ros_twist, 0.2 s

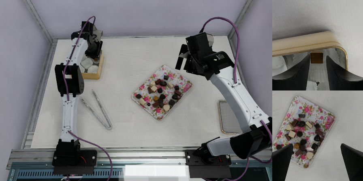R 327 -216 258, 68 -9 -72, -24 -96 -11, 87. L 573 258 32, 43 -11 -90, -25 -97 0, 29. Camera -171 0 948, 49 2 -87, 0 -100 -2

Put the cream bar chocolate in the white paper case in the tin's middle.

right_twist: {linear: {x: 0.000, y: 0.000, z: 0.000}, angular: {x: 0.00, y: 0.00, z: 0.00}}
right_gripper: {position: 0.087}
left_twist: {linear: {x: -0.005, y: -0.004, z: 0.155}, angular: {x: -0.03, y: -0.24, z: -0.01}}
left_gripper: {position: 0.036}
